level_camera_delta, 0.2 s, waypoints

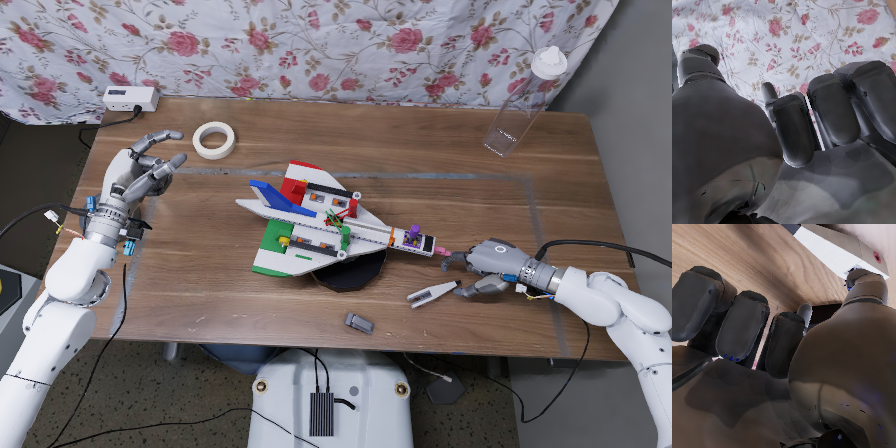R 278 875 277, -45 88 -14, 37 4 -93, 43, tips -43 -141 234, -39 -194 236, -13 -144 135, 8 -147 132, 28 -154 129. L -276 599 433, 94 -3 34, -32 26 91, 50, tips -65 136 226, -65 198 227, -25 147 126, -5 154 128, 13 161 121. Camera 947, 1 90 43, 100 -1 0

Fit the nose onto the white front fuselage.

R494516493501499502503t500500500i500501500r500500500 L500500500500500500503t500500500i500500500
